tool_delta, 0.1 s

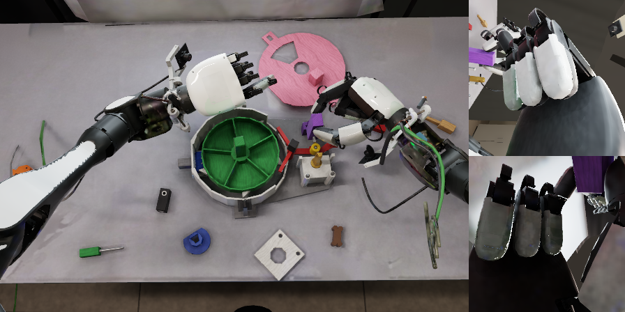R 134 743 330, -98 18 -8, 7 -3 -100, 25, tips 33 95 73, 37 47 77, 25 72 2, 41 69 -11, 56 66 -23. L 4 720 394, 64 77 6, 77 -64 7, 74, tips 24 -124 76, 30 -27 86, 11 -76 7, 25 -76 -5, 41 -76 -18. Camera 856, -3 94 33, 100 3 0

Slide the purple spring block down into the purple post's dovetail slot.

R501499501500499500475 L500500500500500500506t500501500
